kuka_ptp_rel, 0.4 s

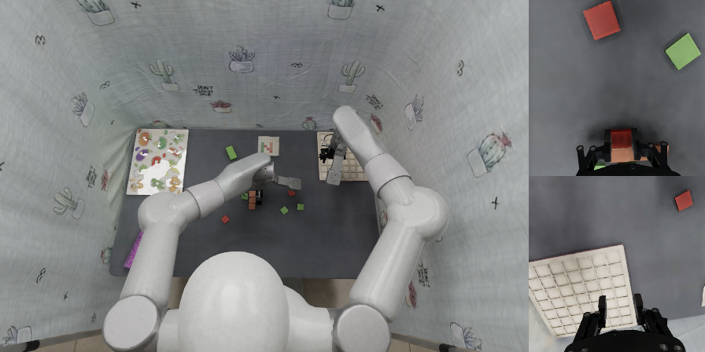R joints 92 30 -117 -51 -15 -59 52, 541 -277 142, 0 0 -100, 15 99 0, 33. L joints -68 -2 99 -50 -14 49 -57, 451 -22 14, 1 0 -100, -100 1 -1, 23. Camera 64 -27 1223, 36 -1 -93, 0 -100 1

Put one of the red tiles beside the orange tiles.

R: GRIP(33.6)
L: PTP_REL {A1 0.11, A2 1.06, A3 -0.16, A4 -2.13, A5 -0.03, A6 1.07, A7 0.46}
L: GRIP(12.5)
